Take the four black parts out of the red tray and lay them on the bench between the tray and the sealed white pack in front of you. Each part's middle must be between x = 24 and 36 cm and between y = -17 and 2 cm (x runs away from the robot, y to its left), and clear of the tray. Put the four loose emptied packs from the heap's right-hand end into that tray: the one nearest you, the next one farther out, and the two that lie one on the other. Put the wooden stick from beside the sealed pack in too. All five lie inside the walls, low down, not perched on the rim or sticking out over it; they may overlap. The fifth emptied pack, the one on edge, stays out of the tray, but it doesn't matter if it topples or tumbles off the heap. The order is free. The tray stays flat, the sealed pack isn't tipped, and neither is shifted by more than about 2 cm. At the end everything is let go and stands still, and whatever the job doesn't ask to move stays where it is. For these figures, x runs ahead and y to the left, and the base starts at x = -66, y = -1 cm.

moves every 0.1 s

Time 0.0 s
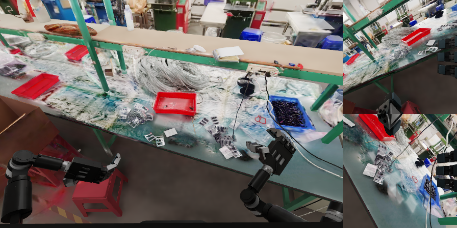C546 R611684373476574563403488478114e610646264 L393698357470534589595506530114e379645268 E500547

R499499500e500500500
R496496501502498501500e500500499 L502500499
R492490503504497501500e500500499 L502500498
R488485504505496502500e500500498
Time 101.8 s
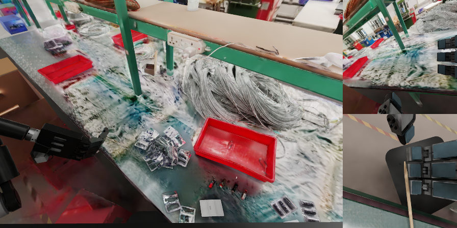C546 R554698200524594477548468418009e625584184 L393641360470535589595505531114e368636293 E500547

R520499487
R519497488
R512491493500498500500
R505485498
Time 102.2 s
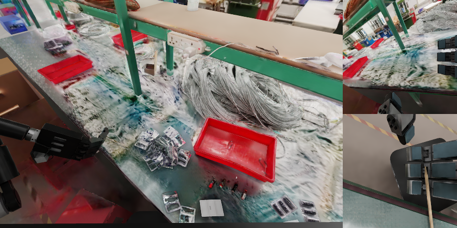C546 R561696197525594477549468419009e629580185 L393641360470535589595505531114e368636293 E500547

R503483498500497500500
R502483499499497500500
R502483499497497501500
R503483499496497501500
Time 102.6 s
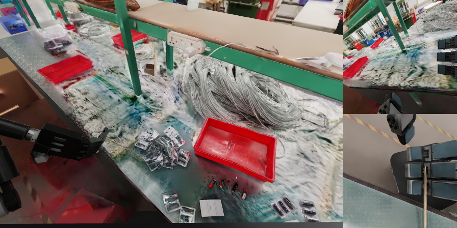C546 R561688196524594475552466422009e633574185 L393641360470535589595505531114e368636293 E500547

R503484499496497501500
R503484499496498501500
R502491500
R501498500
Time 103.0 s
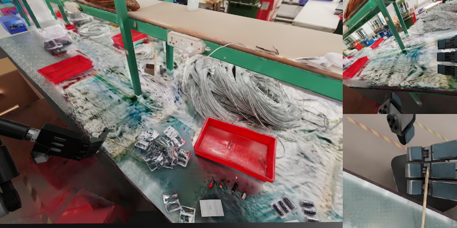C546 R562683196524593472555463425009e637571186 L393641360470535589595505531114e368636293 E500547

hold
hold
R501500507
R502500515
R503500523500501500500
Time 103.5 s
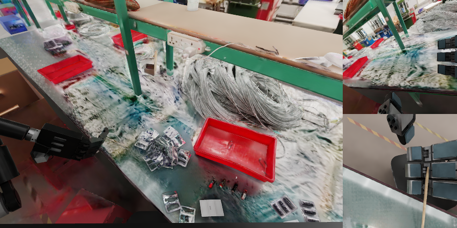C546 R563683200524593471554462425009e639571187 L393641360470535589595505531114e368636293 E500547

R505500528
R506500531500501500500
R506501532
R505501529500501500500
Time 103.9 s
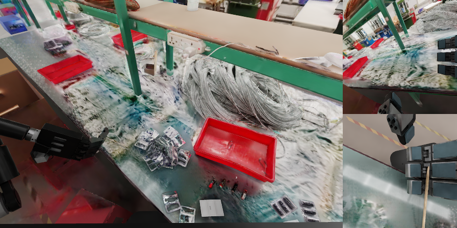C546 R565683213523592469553462424009e643575190 L393641360470535589595505531114e368636293 E500547

R505500527
R504500521500501500500
R503501516
R501500508
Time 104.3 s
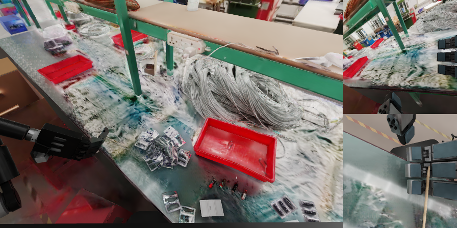C546 R566683221523592469552462424009e646578193 L393641360470535589595505531114e368636293 E500547

hold
hold
hold
R502501507
R505501515
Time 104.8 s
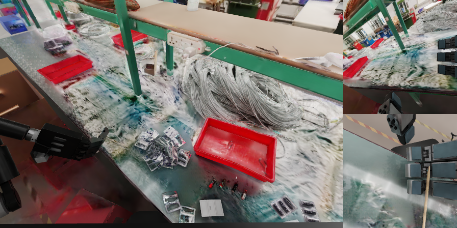C546 R567683223522592469552461424009e648579194 L393641360470535589595505531114e368636293 E500547

R508500523
R509500528
R510501530
R510501531500498500500
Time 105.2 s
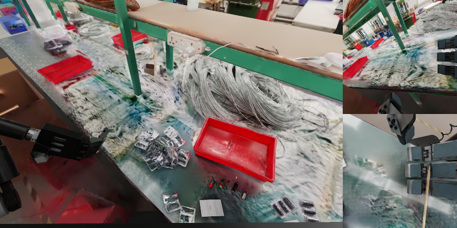C546 R571683235522592468552461424009e653584199 L393641360470535589595505531114e368636293 E500547

R510501530
R510501528
R507500521
R505500515
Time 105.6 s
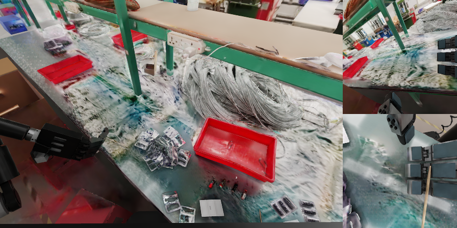C546 R575683245523592469553461425009e658588205 L393641360470535589595505531114e368636293 E500547

R503500508
R500500502
hold
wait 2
R503501507
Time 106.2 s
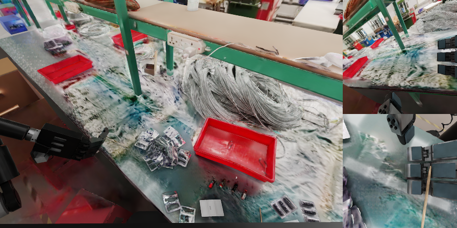C546 R575683247523592469553461425009e659590207 L393641360470535589595505530114e368636293 E500547

R506501515
R509500522
R511500527
R512500530
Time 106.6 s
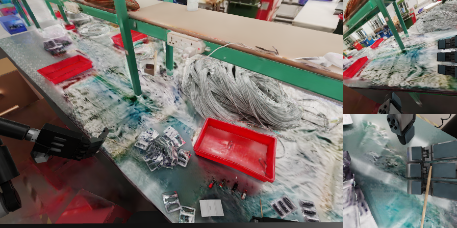C546 R579683257523592469553461425009e662593213 L393641360470535589595505531114e368636293 E500547

R512500531
R511501529
R510501527
R508500521
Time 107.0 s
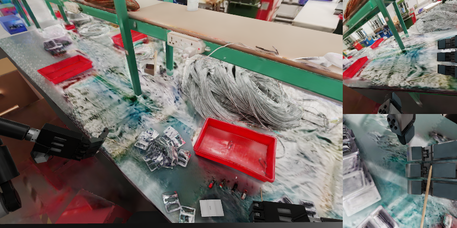C546 R583683268523592469553461425009e666597220 L393641360470535589595505531114e368636293 E500547

R506500516
R503500508
hold
hold
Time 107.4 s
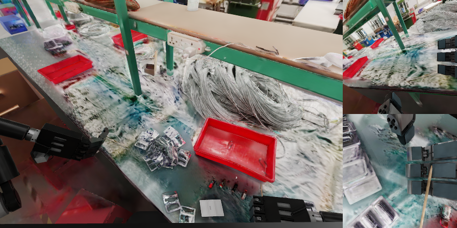C546 R585683272523592469553462425009e667598223 L393641360470535589595505531114e368636293 E500547

hold
R500501507501502500500
R501502514503504499500
R503502518503504499500
R504502520502503499500
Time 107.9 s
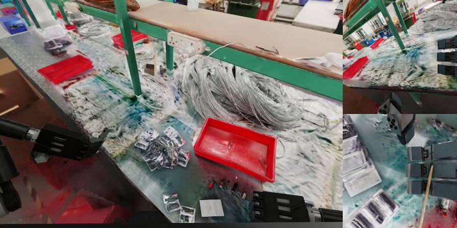C546 R585683277523593471550463421009e666599223 L393641360470535589595505530114e368636293 E500547

R506502521
R507502522502500500500
R508501522
R508501522501501500500
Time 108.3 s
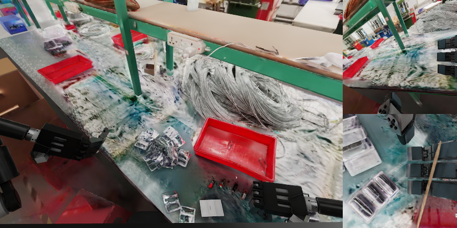C546 R589684287523593473548465420009e667602228 L393641360470535589595505531114e368636293 E500547

R507501519502501499500
R505501515
R502501508
R500500502
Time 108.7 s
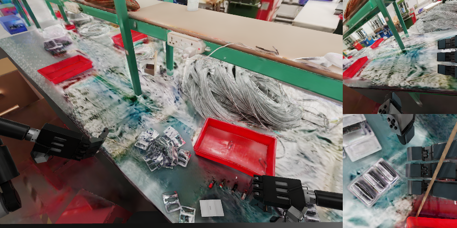C546 R590685292523594474547466419009e667604231 L393641360470535589595505531114e368636293 E500547

hold
hold
R499500496
R498500492499500500500
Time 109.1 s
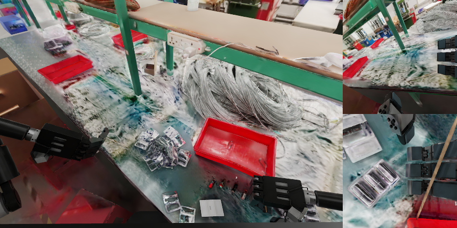C546 R590685291523594473547465419009e667603230 L393641360470535589595505531114e368636293 E500547

R497500491
R497499491
R498498492502499500500
R498498492504499499500
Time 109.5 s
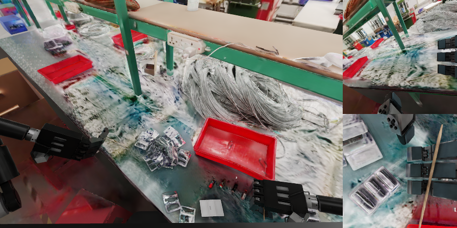C546 R589684287524594475548466419009e667601228 L393641360470535589595505531114e368636293 E500547

R498496492504499498500
R499494493505498498500
R501489496505498499500
R501485497503499499500
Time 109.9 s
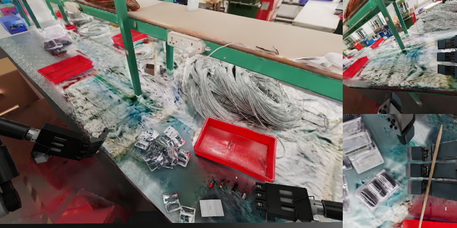C546 R589680285527595483550471418009e667597224 L393641360470535589595505531114e368636293 E500547

R501481498503499499500
R501478499504499498500
R501483499503499498500
R500487499
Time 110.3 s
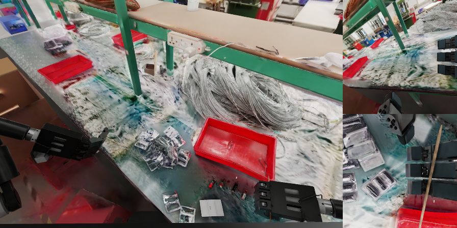C546 R589672284529595488551474418009e669591222 L393641360470535589595505531114e368636293 E500547

R501493500
hold
hold
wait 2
R493502504501502501500
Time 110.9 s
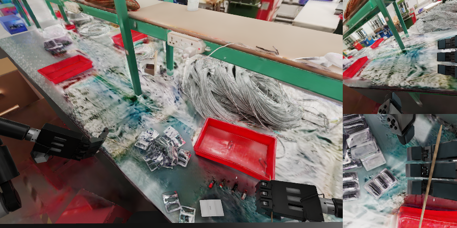C546 R589671285529595488550474417009e669590222 L393641360470535589595505531114e368636293 E500547

R486504509501504501500
R481506516501505501500
R479507523502505501500
R482505531501502501500
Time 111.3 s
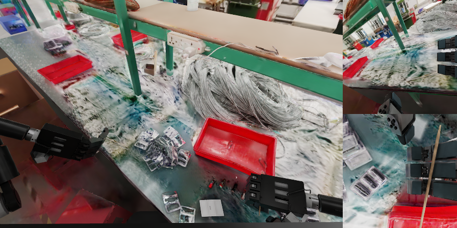C546 R581673292526596486545475414009e668598227 L393641360470535589595505530114e368636293 E500547

R486504536501499501500
R492502541502495500500
R496500544501492500500
R500499544501490500500
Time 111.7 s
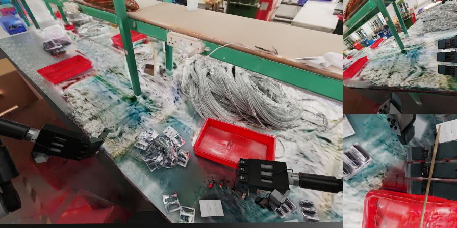C546 R578674309526596489552476418010e668609244 L393641360470535589595505531114e368636293 E500547

R502497547501489501500
R502496544500489500500
R501496545500489500500
R501496546501488500500 L499500498
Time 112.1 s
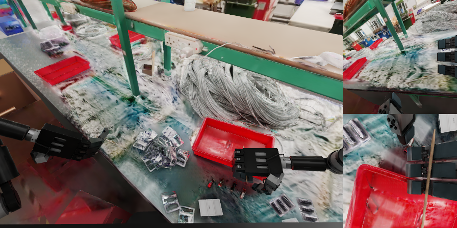C546 R579675321527596490559475423009e665616256 L393641360470535589595505530114e368636293 E500547

R500500500500500500500 L498500498 B500500500
R500500500500500500500 L496500497 B500500500
R499503501497496500500 L498500498
R498500500 L498500498
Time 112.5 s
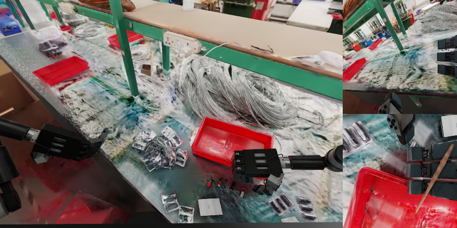C546 R579675318528595489562473426009e664617258 L393641359470535589595505530114e368636293 E500547

R498498500 L498500497
R499498500 L497500498
R498498500 L497500498
R498499500 L498500498
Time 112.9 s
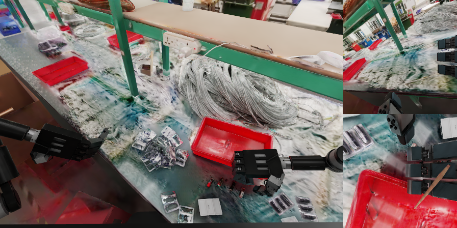C546 R579675317528595489562473426009e665616258 L393641359470535589595505530114e368636293 E500547

R498499500 L498500498
R498498500 L497500498
R499498500 L497500498
R499499500 L498500498
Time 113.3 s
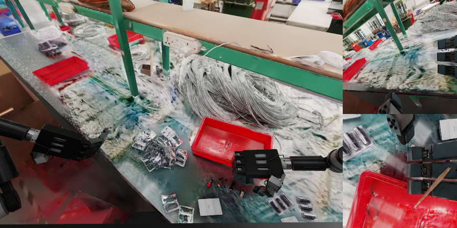C546 R579674317528595489562473426009e665616257 L393641359470535589595505530114e368636293 E500547

R498499500 L498500498
R498498500 L498500498
L498500498
L497500498
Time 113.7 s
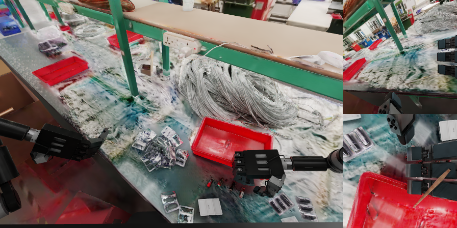C546 R579673316528595489562473426009e665616257 L393641359470535589595505530114e368636293 E500547

R498500501 L498500498
L498500498
Re490510497 L498500498
Re480519491 L498500498
R498500502e475522490 L498500498
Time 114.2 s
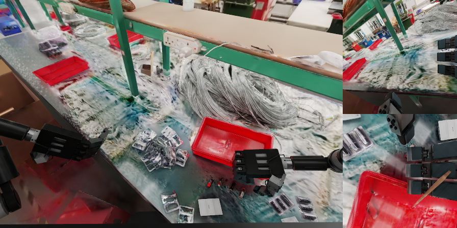C546 R578673316527596489562474426009e661620255 L393641359470535589595505531114e368636293 E500547

Re472523490 L498500498
Re468524490 L498500498
Re464526490 L498500499
R502502500e464524492 L498500499
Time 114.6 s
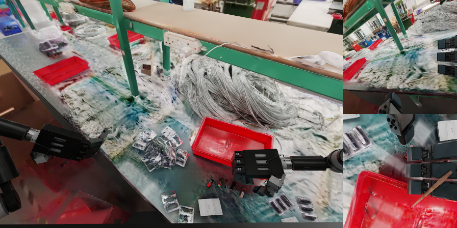C546 R578673316527596490562474426009e653626252 L393641359470535589595505531114e368636293 E500547

R502502499 L498500498
R501502499 L499500498
hold
hold
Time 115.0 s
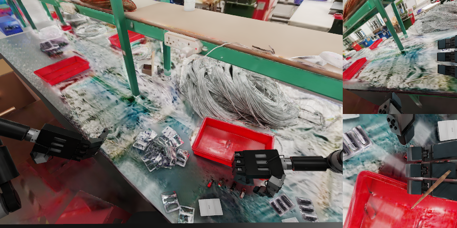C546 R578673316527596489562474426009e649629250 L393641359470535589595505531114e368636293 E500547

hold
hold
hold
hold
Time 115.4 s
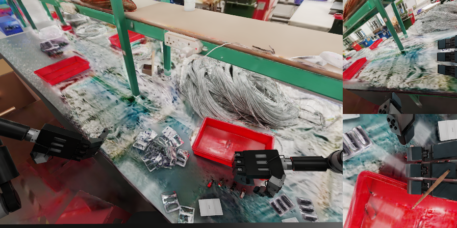C546 R578673316527596489562474426009e647630250 L393641359470535589595505531114e368636293 E500547

hold
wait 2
R500499502498499501500
R500497504497499501500
R499497504496500501500
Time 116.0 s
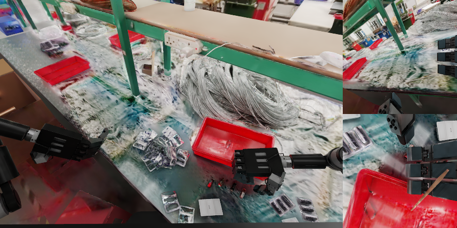C546 R578672317526595486562472427009e647631253 L393641359470535589595505531114e368636293 E500547

R500497505495500501500
R500497505495500502500
R500497505495500502500
R500497504496499501500
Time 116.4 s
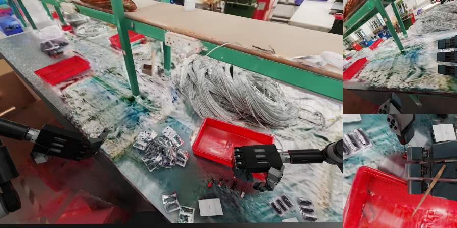C546 R578671319524595478563468429009e646631258 L393641359470535589595505531114e368636293 E500547

R500497504497499501500
R500498502
hold
hold
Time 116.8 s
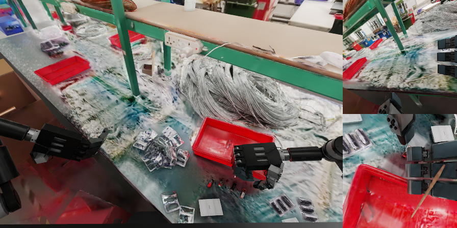C546 R578671320523594476564467430009e646632260 L393641359470535589595505530114e368636293 E500547

hold
R501501508498499500500
R503501516497497500500
R505502520497496500500
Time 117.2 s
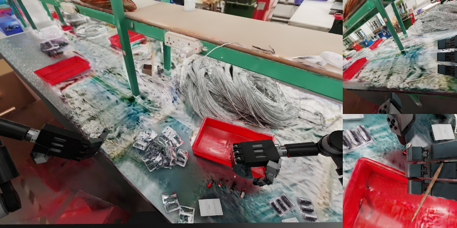C546 R579671324524593474566464433009e645632267 L393641359470535589595505531114e368636293 E500547

R505502523497496500500
R504502523499496500500
R504503523500496500500
R503503519500497500500
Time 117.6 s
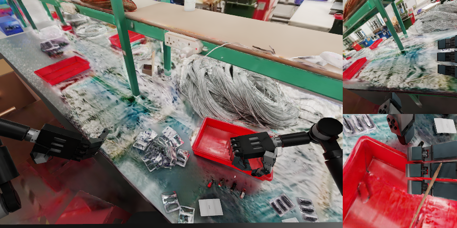C546 R581672333526593474570463438009e641632279 L393641359470535589595505531114e368636293 E500546

R502503515500498500500
R501502508
R501500502
hold
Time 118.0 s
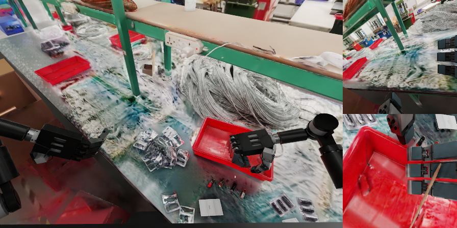C546 R582673336526593473570463439009e640632284 L393641359470535589595505531114e368636293 E500546

hold
hold
R501501507
R503502514500498500500
R504505517
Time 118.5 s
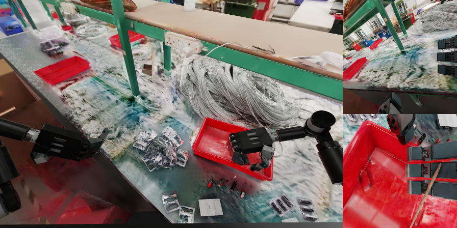C546 R583674340527593474571463440009e638631288 L393641359470535589595505531114e368636293 E500546

R504507518500499500500
R503510516501499500500
R503511515501498500500
R503513513502498500500
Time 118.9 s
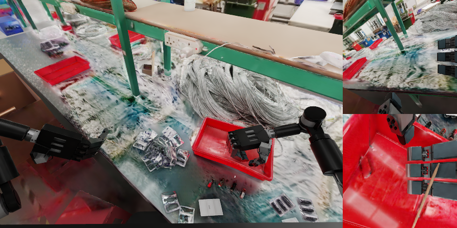C546 R585679346527593477573464441009e635629296 L393641359470535589595505531114e368636293 E500546

R503514513503498501500
R504514512503498500500
R504514512504497500500
R503511511504498500500
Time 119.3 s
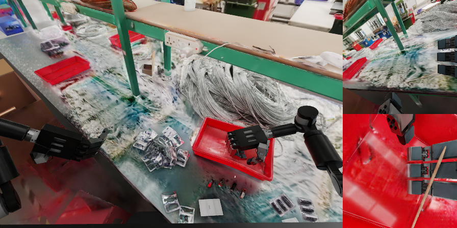C546 R586685352528595483575468442009e632627301 L393641359470535589595505531114e368636293 E500546

R502508509503499500500
R502500505504499504512
R502493499504499508512
R506493499504499509522
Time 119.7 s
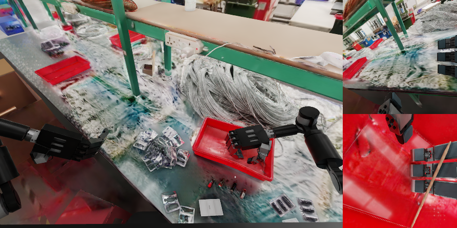C546 R587685353521597490578477442029e632626303 L393641359470535589595505531114e368636293 E500546

R510494500504499508520
R510494500503499505523
R509495500502500503516
R508496500501500502520
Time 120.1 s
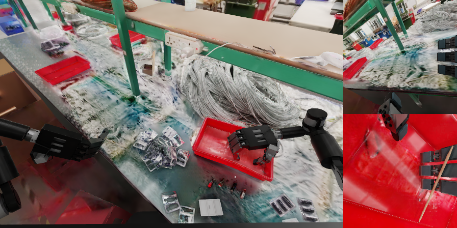C546 R591683353514599494580485442066e635624303 L393641359470535589595505531114e368636293 E500546

R508497500500500502515
R505499501
R501500500
R500499500
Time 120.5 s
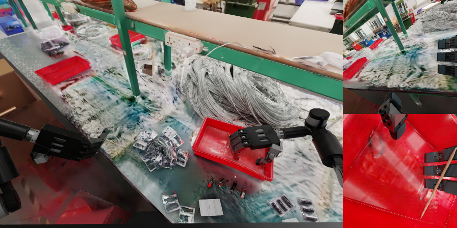C546 R593682353512599494580487442074e635623304 L393641359470535589595505531114e368636293 E500546

hold
hold
hold
hold
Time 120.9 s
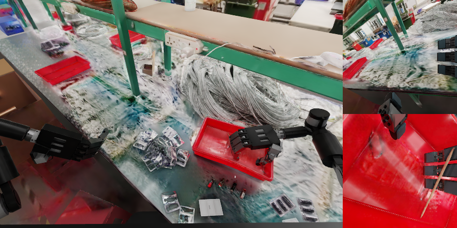C546 R593682353512599494580486442074e635624304 L393641359470535589595505531114e368636293 E500546

hold
R498501499500502501513
R496502499500503502513
R496503498500503503517
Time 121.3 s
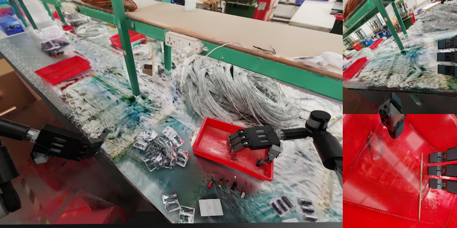C546 R592683353510599493579488440093e636625302 L393641359470535589595505531114e368636293 E500547

R496502498500504503513
R496504497500504503517
R497506497500504504514
R498503498500502502500
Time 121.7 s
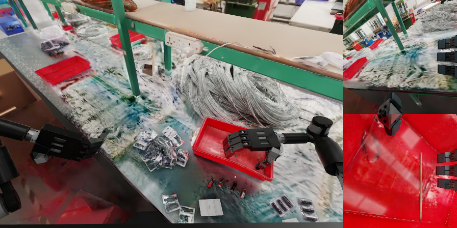C546 R591684352505600493576492435114e636626299 L393641359470535589595505531114e368636293 E500547

hold
hold
hold
hold
R500489500
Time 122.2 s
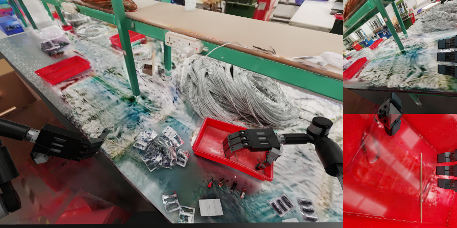C546 R590684352505600493576492435114e637627298 L393641359470535589595505531114e368636293 E500547

R500478500
R495468498
R491462496501498500500
R477471490502494500500
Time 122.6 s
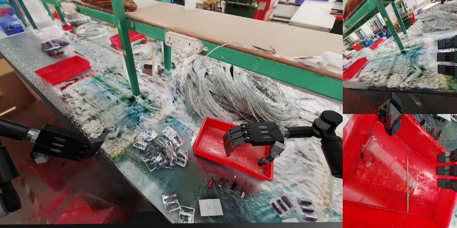C546 R587670350505600493577492437114e638628293 L393641359470535589595505531114e368636293 E500547

R465483485503492500500
R453492480503490500494
R445498475503487499494
R441500474503486499500
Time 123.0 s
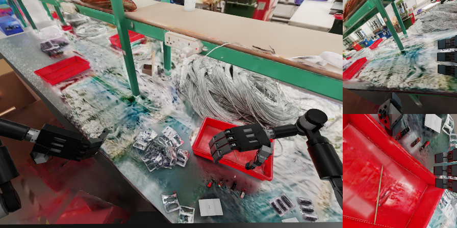C546 R567667341507600498586493450109e630633292 L393641359470535589595505531114e368636293 E500547

R440500474503486500500
R440500474503487500493
R439499474503487500493
R440500474503487500500
